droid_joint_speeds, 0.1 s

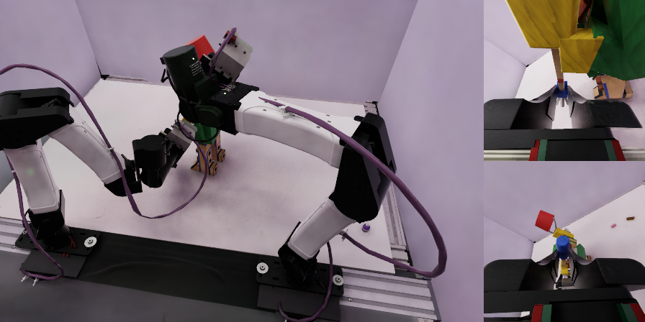R joints 65 74 70 -14 66 48, 282 -53 341, 99 -4 -13, -10 -85 -52, 22. L joints -62 99 28 63 -58 26, 302 82 116, 100 -4 -6, -7 -84 -54, 22. Camera -346 -219 727, 70 11 -71, 15 -99 0

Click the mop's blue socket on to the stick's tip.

[0.01, 0.02, -0.06, 0.06, -0.05, -0.09, 0.88, -0.01, -0.05, 0.03, 0.06, 0.04, -0.02, 0.91]
